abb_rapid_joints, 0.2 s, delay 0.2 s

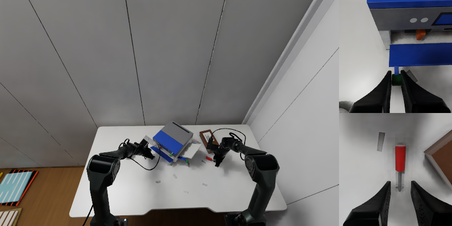R joints 3 116 -64 3 41 -64, 359 -273 41, 4 8 -100, 91 -42 1, 30. L joints -11 115 -58 -70 16 93, 415 161 64, 43 -37 -82, -64 -77 0, 13. Camera -84 59 985, 67 -3 -74, -3 -100 2
T_ROB_R: MoveAbsJ [2.7,115.8,-64.4,3.1,40.8,-64.0], vmax, fine, tool0;
T_ROB_R: g_MoveTo 30.1;
T_ROB_L: MoveAbsJ [-10.9,114.7,-57.6,-69.7,16.4,93.2], vmax, fine, tool0;
T_ROB_L: g_MoveTo 13.0;

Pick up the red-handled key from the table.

T_ROB_R: g_MoveTo 29.8;
T_ROB_L: MoveAbsJ [-11.7,120.5,-59.2,-69.6,14.4,93.3], vmax, fine, tool0;
T_ROB_L: g_MoveTo 0.0;
